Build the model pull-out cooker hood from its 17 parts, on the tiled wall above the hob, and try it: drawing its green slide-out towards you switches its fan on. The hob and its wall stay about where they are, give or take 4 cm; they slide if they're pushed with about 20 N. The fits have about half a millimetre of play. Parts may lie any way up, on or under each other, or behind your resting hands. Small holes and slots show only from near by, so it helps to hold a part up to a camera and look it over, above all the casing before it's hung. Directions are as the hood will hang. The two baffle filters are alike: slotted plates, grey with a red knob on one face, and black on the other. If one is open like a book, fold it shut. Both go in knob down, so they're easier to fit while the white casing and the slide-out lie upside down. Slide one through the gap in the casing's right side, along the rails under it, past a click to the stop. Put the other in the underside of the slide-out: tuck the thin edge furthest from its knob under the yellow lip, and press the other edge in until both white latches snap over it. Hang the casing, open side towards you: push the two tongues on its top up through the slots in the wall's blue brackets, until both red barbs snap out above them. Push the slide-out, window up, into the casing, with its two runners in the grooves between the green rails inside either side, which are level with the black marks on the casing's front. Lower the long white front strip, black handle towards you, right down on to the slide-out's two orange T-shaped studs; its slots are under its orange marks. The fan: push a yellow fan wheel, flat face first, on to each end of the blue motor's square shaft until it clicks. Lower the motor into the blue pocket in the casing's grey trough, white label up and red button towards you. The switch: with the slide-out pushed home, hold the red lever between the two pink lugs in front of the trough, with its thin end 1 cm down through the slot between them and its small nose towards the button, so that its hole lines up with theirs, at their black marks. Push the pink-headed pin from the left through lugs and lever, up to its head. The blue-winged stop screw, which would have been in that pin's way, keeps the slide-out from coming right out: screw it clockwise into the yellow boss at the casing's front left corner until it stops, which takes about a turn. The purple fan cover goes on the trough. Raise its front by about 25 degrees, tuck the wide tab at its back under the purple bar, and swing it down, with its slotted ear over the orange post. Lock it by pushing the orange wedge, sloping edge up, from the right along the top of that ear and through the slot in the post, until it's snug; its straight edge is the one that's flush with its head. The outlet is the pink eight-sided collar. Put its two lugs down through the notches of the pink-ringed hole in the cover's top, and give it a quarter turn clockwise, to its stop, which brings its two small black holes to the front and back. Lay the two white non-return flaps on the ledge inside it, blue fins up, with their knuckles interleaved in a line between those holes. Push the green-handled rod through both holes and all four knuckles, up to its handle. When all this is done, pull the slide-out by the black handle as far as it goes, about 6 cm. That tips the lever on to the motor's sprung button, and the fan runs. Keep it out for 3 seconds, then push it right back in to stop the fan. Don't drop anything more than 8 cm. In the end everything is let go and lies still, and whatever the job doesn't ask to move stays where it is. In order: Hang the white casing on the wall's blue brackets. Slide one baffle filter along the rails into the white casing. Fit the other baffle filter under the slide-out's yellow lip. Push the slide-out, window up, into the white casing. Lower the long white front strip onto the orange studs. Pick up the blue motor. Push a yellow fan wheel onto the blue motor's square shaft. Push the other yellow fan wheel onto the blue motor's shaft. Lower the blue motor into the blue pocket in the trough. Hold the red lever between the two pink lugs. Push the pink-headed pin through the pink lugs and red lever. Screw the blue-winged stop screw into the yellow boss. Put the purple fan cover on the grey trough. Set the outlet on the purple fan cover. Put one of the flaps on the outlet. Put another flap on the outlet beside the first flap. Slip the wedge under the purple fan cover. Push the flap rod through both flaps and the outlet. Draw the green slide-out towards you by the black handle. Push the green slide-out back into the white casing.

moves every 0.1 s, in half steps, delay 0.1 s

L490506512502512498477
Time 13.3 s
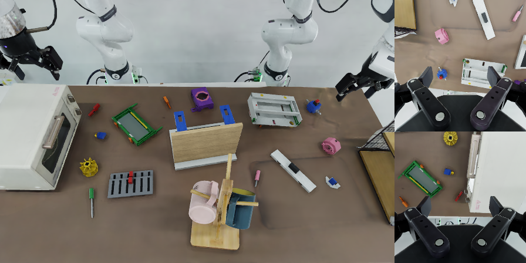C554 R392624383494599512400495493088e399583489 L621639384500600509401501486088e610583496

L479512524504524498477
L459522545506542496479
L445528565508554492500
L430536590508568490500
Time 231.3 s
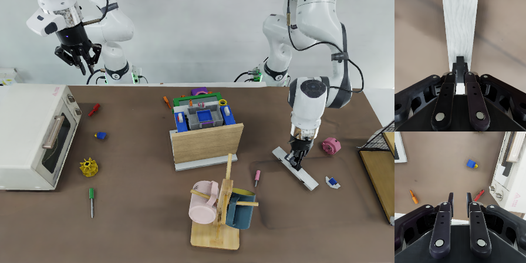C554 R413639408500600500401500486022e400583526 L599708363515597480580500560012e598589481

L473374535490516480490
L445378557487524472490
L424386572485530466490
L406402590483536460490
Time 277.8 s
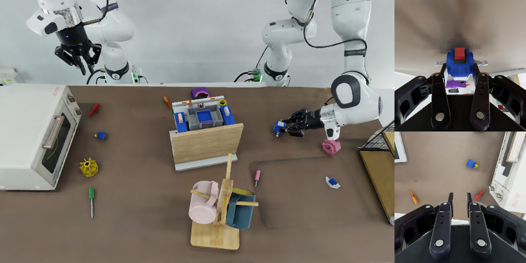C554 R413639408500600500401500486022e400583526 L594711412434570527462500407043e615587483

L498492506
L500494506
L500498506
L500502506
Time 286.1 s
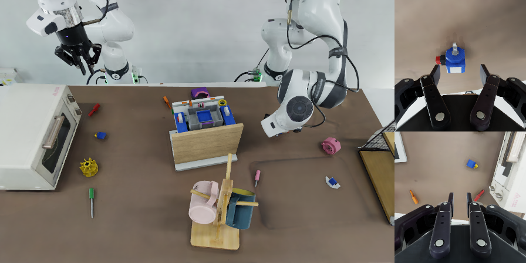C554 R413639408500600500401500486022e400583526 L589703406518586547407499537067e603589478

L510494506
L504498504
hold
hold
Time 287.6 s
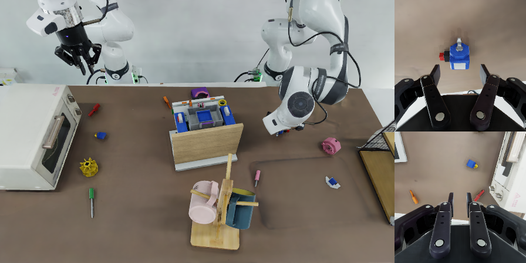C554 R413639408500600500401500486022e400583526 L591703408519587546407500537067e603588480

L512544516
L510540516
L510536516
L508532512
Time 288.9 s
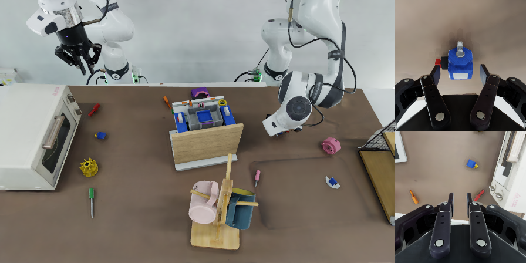C554 R413639408500600500401500486022e400583526 L593711412518587547407500537067e603588480

L498504498
L496502498
L496500498
L496498498
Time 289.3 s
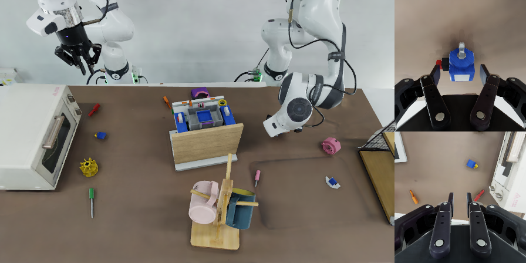C554 R413639408500600500401500486022e400583526 L594712412518586547407499537067e603589479

L498498498
hold
hold
hold
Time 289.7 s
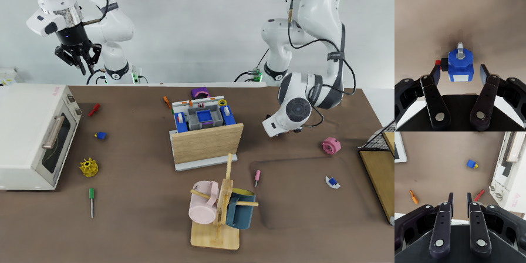C554 R413639408500600500401500486022e400583526 L593712412518587547407500537067e603589479

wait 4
L500500500500498498460
L500500500500498498460
L500500502500498498460
L500500502500498498460
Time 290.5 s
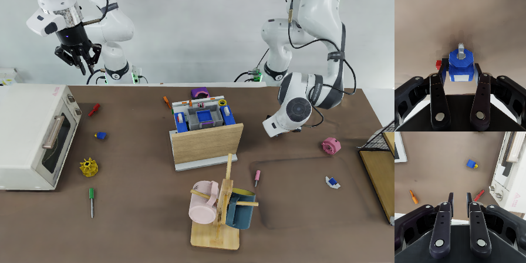C554 R413639408500600500401500486022e400583526 L594712412518587547407500537044e603589479

L500500502500498500460
L500500502500498500460
L500500502500498500460
hold
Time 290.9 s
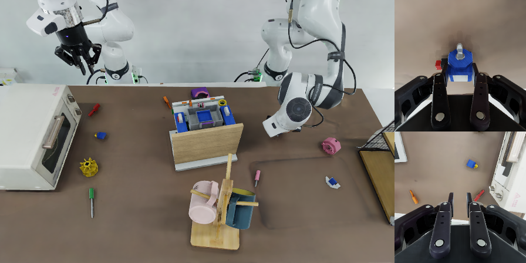C554 R413639408500600500401500486022e400583526 L594712412518587547407500537040e603589479

hold
hold
hold
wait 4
R496510492500514500540 L498490502
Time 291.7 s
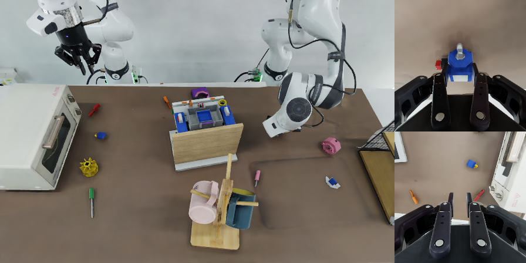C554 R413639408500600500401500486022e400583526 L594712412518587547407500536040e603589479

R494518482500526500540 L498478500
R489534464500544500540 L500462500
R483552446500558500540 L500444500
R480570426500570500535 L498416502498502500490
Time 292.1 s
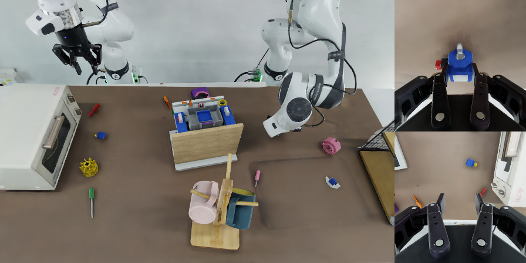C554 R413640407500600500400500501055e400583525 L594711412518586547407500536040e603589480

R476584411502578500522 L494394504494504500490
R476592405502582500509 L476372507484512498490
R476594403502584498500 L460362513474520497490
R474596403502586498500 L440354519464530495490
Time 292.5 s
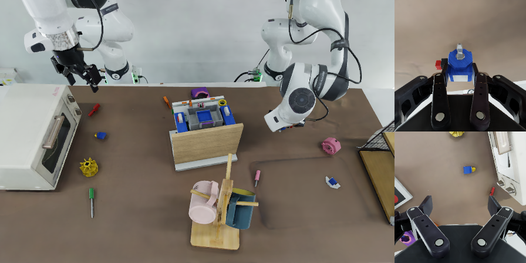C554 R409652396500600500411500546084e402581516 L591697410520588542408503538040e603586487

R474594403500586500500 L427352524456536491490
R474594403500586500500 L423356530452540489490
R474594401500586500500 L421362532450540487490
R472596401500586500500 L421370530448540489490
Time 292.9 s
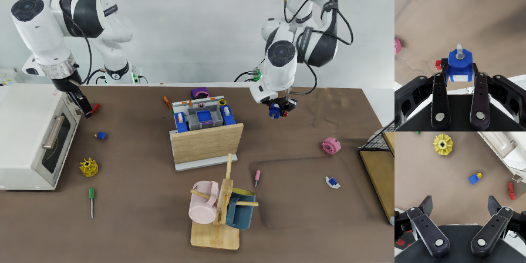C554 R406664386501600500436500577084e402581505 L578678410528593522415513551040e603582502

R470602399500584502500 L419376524446540489490
R470604401500580502500 L418380520444540489490
R468606405502576504500 L416382518444542489490
R472604415502568504500 L414382516444542489490
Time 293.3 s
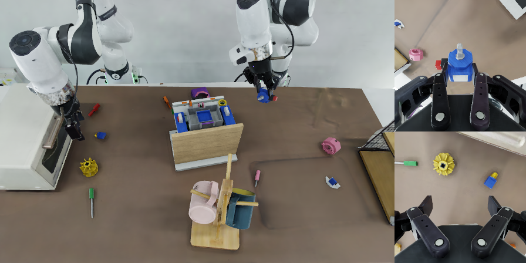C554 R403680374503600500482500598084e400583490 L561657413534593488430534563040e604582520

R474600423500560506500 L414382516444542489490
R475594435500546506500 L414382514444542489490
R477588447500536506500 L412382514442542489490
R481578462500522504500 L410382514442542489490
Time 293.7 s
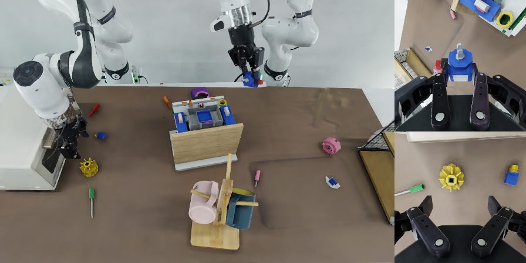C554 R402692367503600501508499600084e398586480 L547642414532586461444551565040e606583529

R483572470498512504500 L408382516442542489490
R485550478498504506500 L410384516442540487490
R486534482498500506500 L410386516444540487490
R486520486498498506500 L418394514448536489490
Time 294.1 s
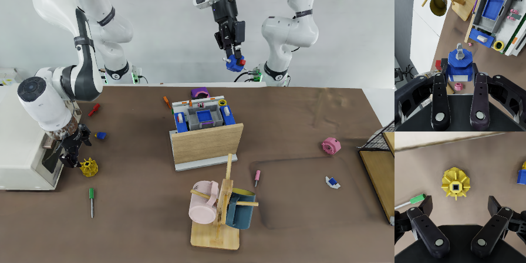C554 R401700364503600501516498599084e397588474 L531625415524570433460570559040e607585536

R488514486498498506500 L426402514452534489490
R486512486498498506500 L438414513456530491490
R486512486498498506500 L448422511460526491490
R490514488 L462438509464522491490
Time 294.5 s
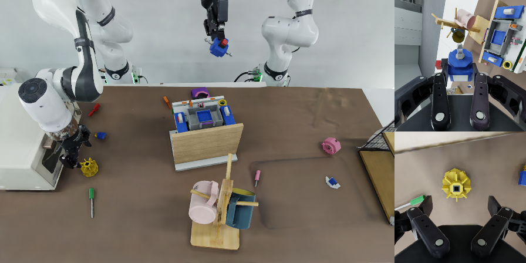C554 R401701364502600501515499599084e397589474 L517612416512552416472583548040e607586540

R494512490 L476450507468518491490
R496510492 L492468506476512493490
R498504494 L506482506484506494490
L516488504488500496490
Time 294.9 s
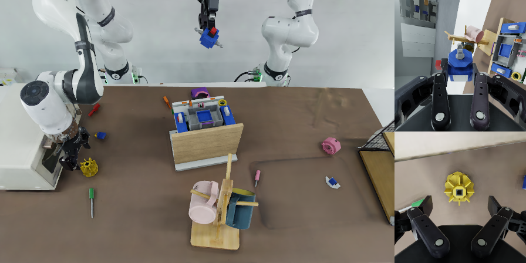C554 R400703363501600501515499599084e397589473 L511606417505543410478588541040e607586541

R502496498 L518488504488500496490
R502496502 L518488504488500496490
R502498504 L518488504488500496490
R502498504 L518492504490498496490
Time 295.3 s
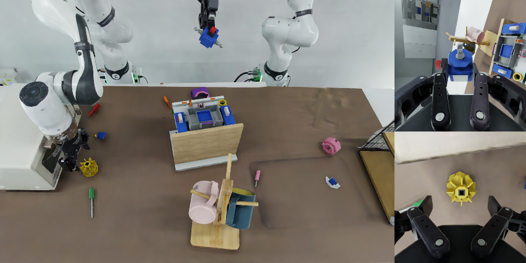C554 R399703362501600500515500599084e397590472 L511605417504541409479589540040e608587542

R502498504 L514494506494498498490
R502498504 L506496504
R502498504
R502498504
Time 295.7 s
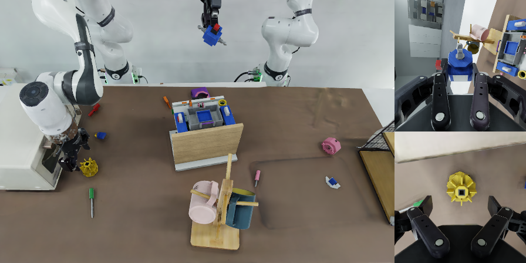C554 R399703362501600500515500599084e397590472 L513604418506538408480591536040e607588546

R500498504 L496502496
R500498504 L494502496
R498498504 L494502496
R498498504 L494502496
R498498504 L494502496
R500498504 L494502498
R500498504 L494502498
L494502496
L494502496
R500514504 L494502498
R500532504 L494502498
R500544504 L494502498
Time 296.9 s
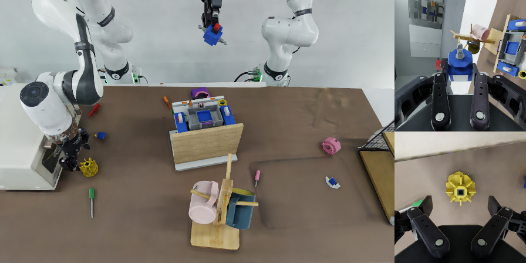C554 R400703363500600501515499599084e397590472 L514604417506538408480591536040e607588546

R500552500 L496502500
R500554492
R500554488
R502548486
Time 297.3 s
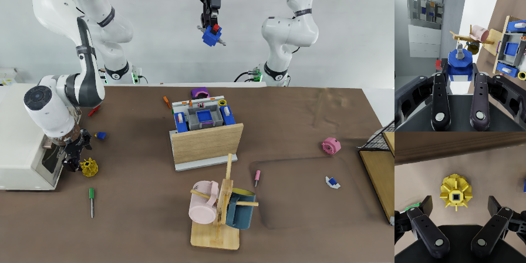C554 R399708364500600502515498599084e396590471 L513604417505538408479591536040e607588545

R502544486
R502534488
R500524488
R500518488
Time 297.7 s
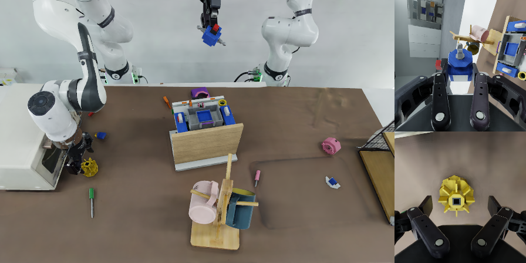C554 R400712364501600503515497599084e396591469 L513604417505538408479591536040e607588545

R500514488
R500514488
R500514488
R500514492
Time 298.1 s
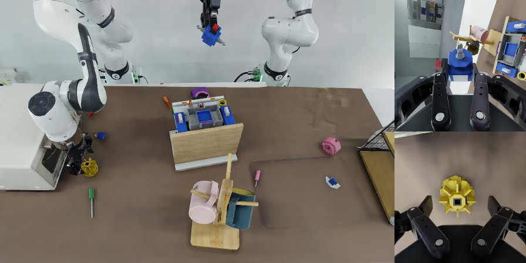C554 R400712363500600501515499599084e396592468 L513604417505538408479591537040e607588545

R500512494
R500508496
hold
hold
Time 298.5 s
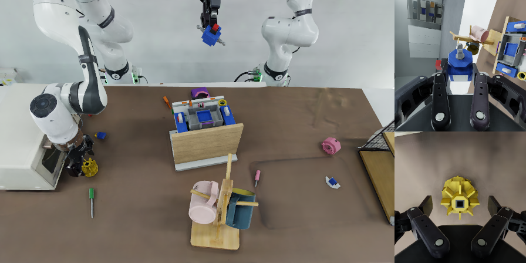C554 R400714363500600501515499599084e396592468 L513604417505538408479591537040e607588545

hold
hold
hold
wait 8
R500500504500500500460
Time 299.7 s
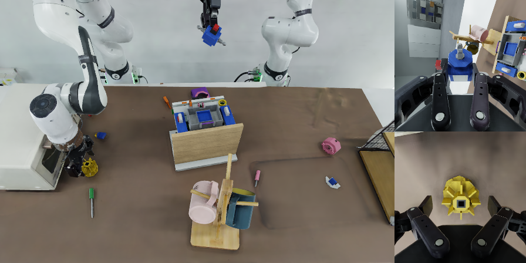C554 R400714362501600500515500599084e396592467 L513604417505539408479591537040e607588545

R500500504500500500460
R500500504500500500460
R500500504500500500460
R500500504500500500460
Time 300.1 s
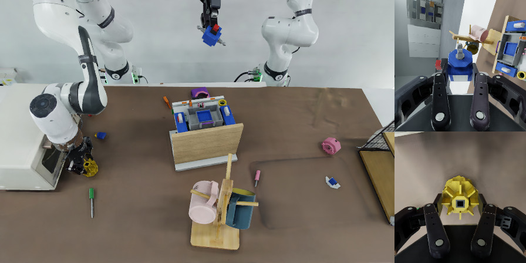C554 R400714362500600500515500599056e396592467 L513605417505539408479591537040e607588545

R500500504500500500460
R500500504500500500460
hold
hold
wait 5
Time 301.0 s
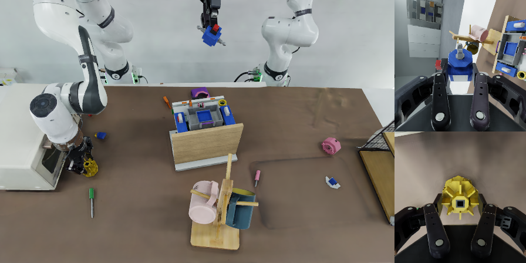C554 R400714363500600500515499599056e396592468 L513605417505539408480591537040e607588545

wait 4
R500488498
R500478498
R500460498
R500446500
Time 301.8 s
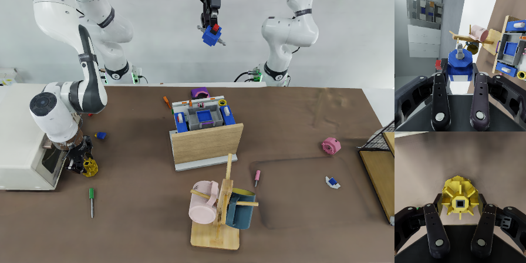C554 R399713363500600500515500599056e396591469 L513604417505539408480591537040e607588545

R506422508500498498490
R512404512498494494490
R533386527490488488490
R553376539484480482490
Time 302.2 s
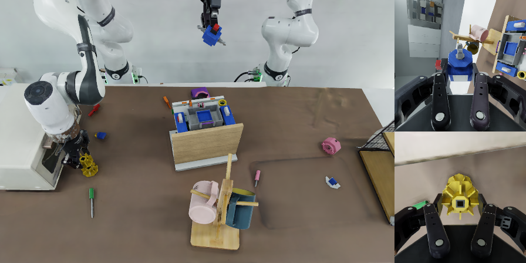C554 R399703363499600497515503599056e397588475 L513604418506539408480591537040e607588545

R575372560481474476490
R584372576477470475490
R590372584475468473490
R592376586471468473490
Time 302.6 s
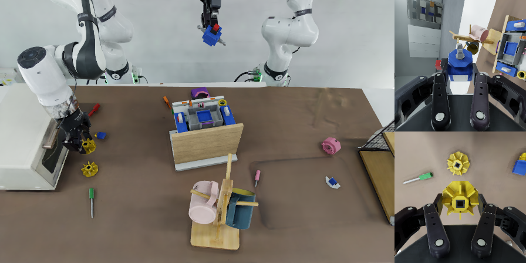C554 R410681369511598485503514599056e400583494 L513604418506539408480591537040e607588545

R594380586469468473490
R594382582469468473490
R596384580467468473490
R596384578467466473490
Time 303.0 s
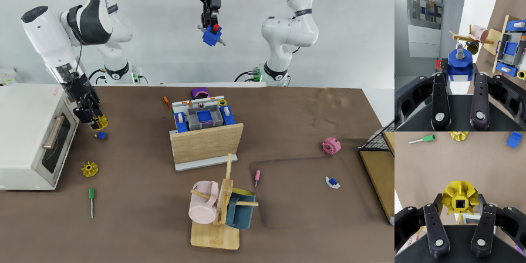C554 R422665379524594475493527596056e402581513 L513604418506539408480591537040e607588545

R598384576467466473490
R600384576467466473490
R602384578467466471490
R604384578467464471490
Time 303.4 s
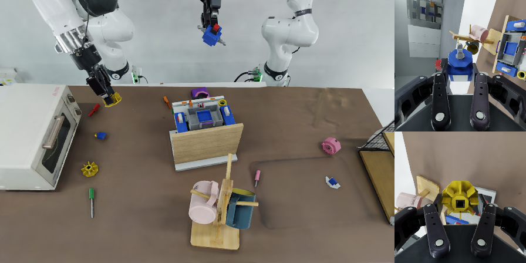C554 R435648390538585465484544588056e401584532 L513604418506539408480591537040e607588545

R606386578467464471490
R606386578465464471490
R608386577465464473490
R608386575463466473490
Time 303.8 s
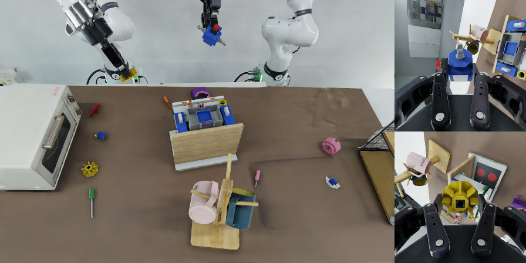C554 R450632401554574460478559577056e395589545 L513604418506539408480591537040e607588545

R612386573463466471490
R612386571463466471490
R616390569463466471490
R619394567463466473490
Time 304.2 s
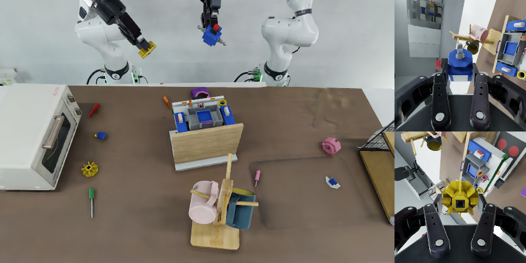C554 R466616411569559458475574563056e388594552 L513604418506539408480591537040e607588545

R619404559465468473490
R619414551467470475490
R613434531470474479490
R612452513474478483490
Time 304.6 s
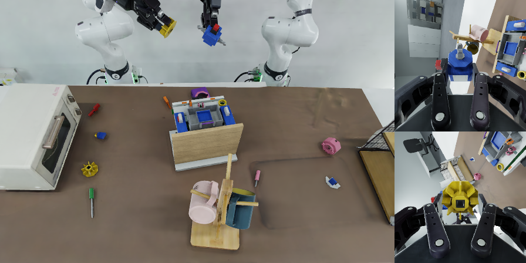C554 R482604420582543461477586546056e382595551 L513604418506539408480591537040e607588545

R600476490482486490490
R595492472490490494490
R573494470494494496490
R555488473496494496490
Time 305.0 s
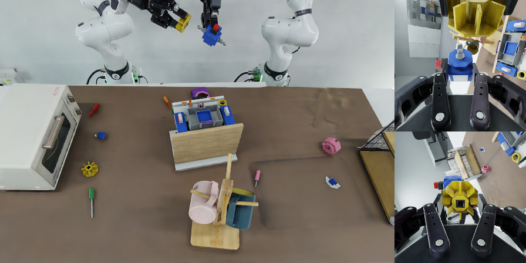C554 R493603422585537463478590539056e380593547 L513604418506539408480591537040e607588545

R538480481494496494490
R530474489494496494490
R526474495494496494490
R526476497494496494490
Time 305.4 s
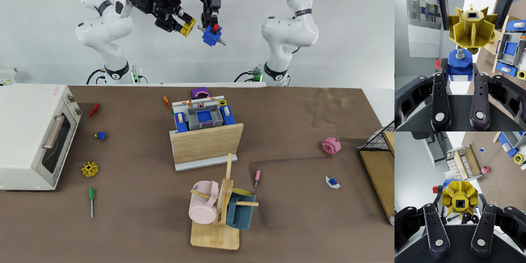C554 R496604420585537463478589539056e382591544 L513604418506539408480591537040e607588545

R524480495496496496490
R518490492
R510496490
R504500494
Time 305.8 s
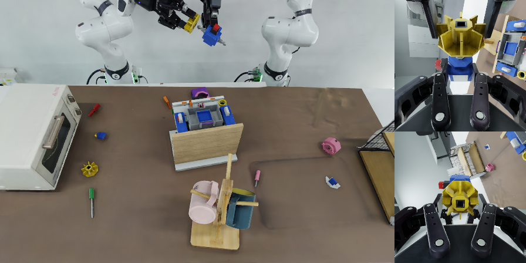C554 R499601420587534464479591537056e383590543 L513604418506539408480591537040e607588545

hold
R496500502
R494498504
R494498504
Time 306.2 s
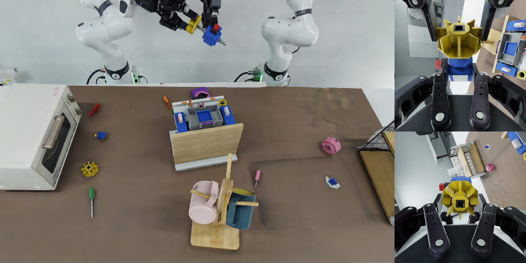C554 R499601419587534465479591537056e384589541 L513604418506539408480591537040e607588545

R494500504
R494500504
R494500504
R494500504
R494500504
R498502502
R500504500
R504506498
R506508498
R508510496
R512512494
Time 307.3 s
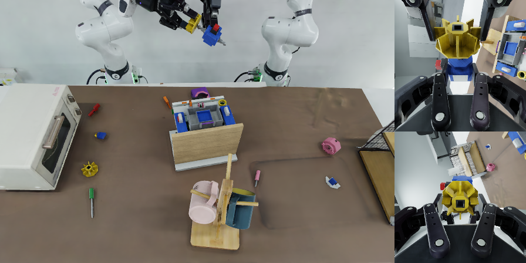C554 R499600419587534464480591537056e384589541 L513604418506539408480591537040e607588545

R514514494
R516514492
R514514492
R514514490
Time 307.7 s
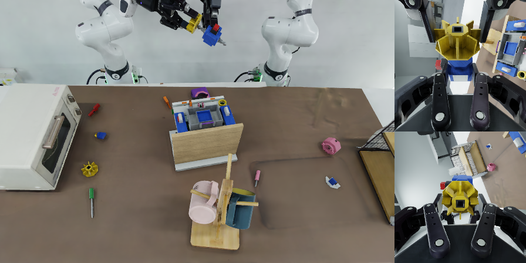C554 R500600419587533464480591536056e384589541 L513604417506539408480591537040e607588545

R512514490
R512514490
R512512492
R512512492
R510510492
R508506494
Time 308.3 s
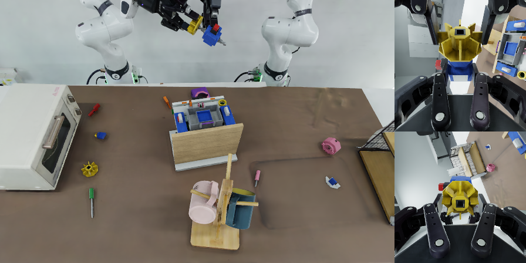C554 R501602418587534464480591537056e384589541 L513605417506539408480591537040e607588545

R506502496
R506500498
R504500500
hold
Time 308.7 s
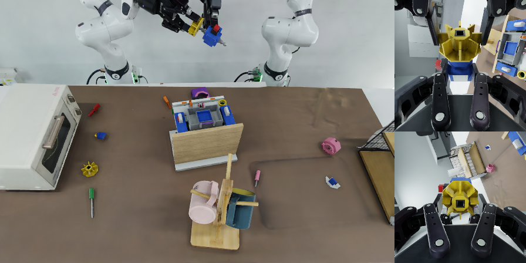C554 R501602418587534464479591537056e385588540 L513605417506539408480591537040e607588545

L498498502
L498498500
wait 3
R506502498502498502490
R512504496
R518508492504498504490
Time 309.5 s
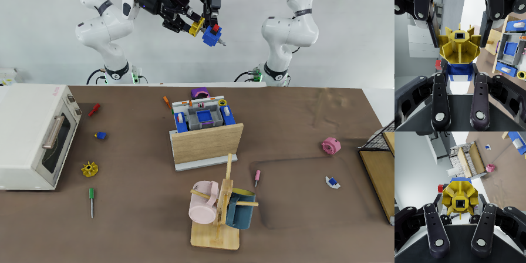C554 R502602418587534464479591537056e385588539 L513605417505539408480591537040e607588545

R522510491504498506490
R520510492502500504490
R516508492500504504490
R512506494498504500490
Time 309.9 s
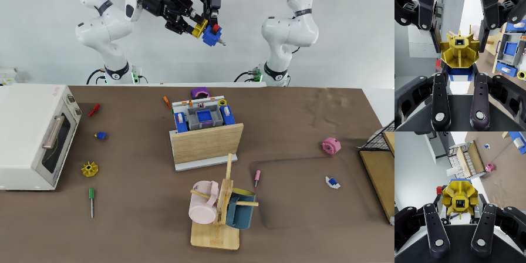C554 R505603417587535465478590537056e387587537 L513605417505539408480591537040e607588545

R508504496498504496490
R506506498500498494490
R506506500500494494490 L496500504
R508508500504492498490 L494500504
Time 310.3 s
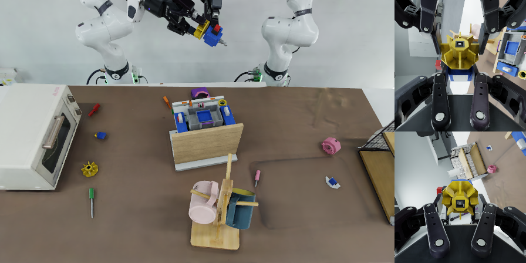C554 R505603416587533464480591536056e387587536 L514604417506539408480591537040e607588545

R508508500506492504490 L494500506
R510508500506496506490 L494500506
R510510498504498510490 L494500506
R510508498502502508490 L492500506
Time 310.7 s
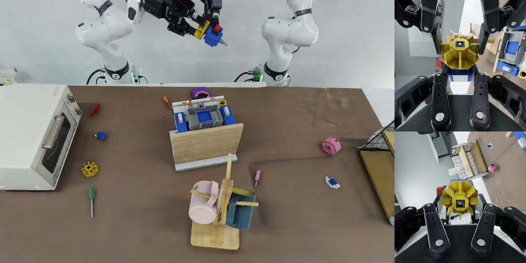C554 R505603416588533465480591536056e387586536 L514605417506539408480591537040e607588546

R510508498502506506490 L492500506
R510508498504502502490 L492500506
R510510498 L492500504
R500506502 L490500504
